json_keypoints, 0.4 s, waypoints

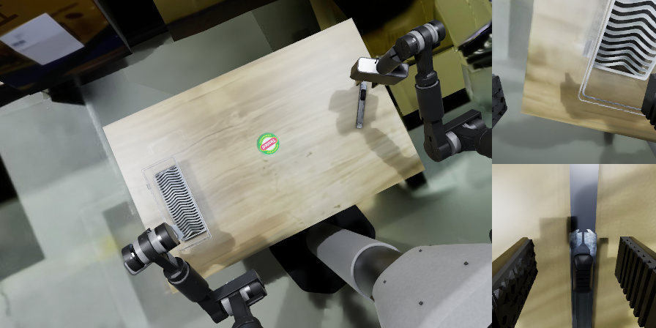R 471 -370 45, 1 0 -100, -74 -67 0, 46. L 480 436 149, -4 4 -100, 1 -100 -4, 80. Camera 446 165 1169, 6 -6 -100, -64 -77 0
{"right": {"points": [470.7, -369.6, 165.5, 495.7, -347.5, 45.6, 446.9, -391.7, 45.4]}, "left": {"points": [484.7, 431.1, 268.9, 480.6, 385.7, 147.1, 479.6, 485.7, 151.0]}}

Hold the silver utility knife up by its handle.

{"right": {"points": [468.8, -370.1, 135.4, 491.4, -350.5, 15.6, 448.4, -389.8, 15.3]}, "left": {"points": [484.8, 430.9, 268.8, 480.6, 385.7, 147.0, 479.6, 485.6, 151.1]}}
